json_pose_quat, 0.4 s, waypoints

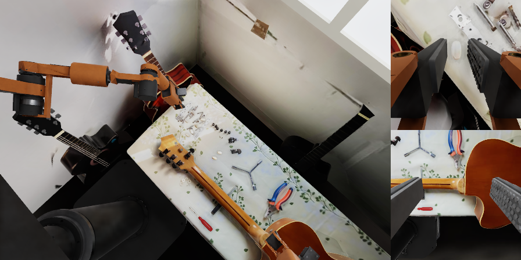R 377 -401 311, 24 2 -97, -1 -100 -2, 72. L 527 153 18, 19 -14 -97, -60 -80 0, 22. Camera 318 -137 979, 17 17 -97, 70 -71 0
{"right": {"position": [0.377, -0.401, 0.311], "rotation": [0.010, -0.992, 0.005, -0.122], "gripper": 0.072}, "left": {"position": [0.527, 0.153, 0.018], "rotation": [0.037, 0.942, -0.313, 0.114], "gripper": 0.022}}

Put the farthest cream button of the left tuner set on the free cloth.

{"right": {"rotation": [0.010, -0.992, 0.005, -0.123]}, "left": {"position": [0.528, 0.152, 0.017], "rotation": [0.034, 0.941, -0.317, 0.114], "gripper": 0.023}}
